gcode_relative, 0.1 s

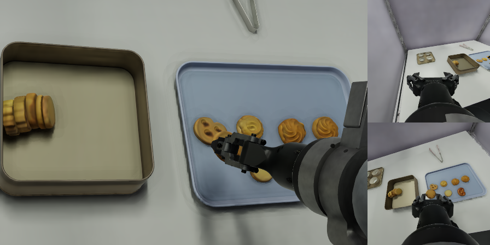R 364 -121 101, 47 5 -88, -21 -97 -16, 43. L 299 362 173, 79 -17 -59, -23 -97 -3, 102. Camera 152 197 702, 35 -37 -86, -14 -93 34

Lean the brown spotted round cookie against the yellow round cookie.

T1 G91 G1 X0.7 Y3.0 Z0.2 A1.2 B0.6 C-0.7 S39.7
